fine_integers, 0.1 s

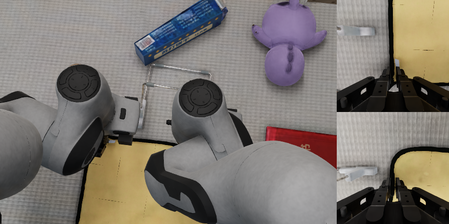R 443 -38 27, 0 0 -100, -100 -3 0, 10. L 437 154 26, -1 0 -100, -100 -3 1, 9. Camera 183 -29 1103, 29 4 -96, 15 -99 0
44276,-3836,2670,-22571,21849,84,982,43750,15389,2614,22509,-21867,-83,941

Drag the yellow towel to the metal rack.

43448,-4088,5879,-22577,21828,77,20,42923,15330,5748,22502,-21874,-83,20
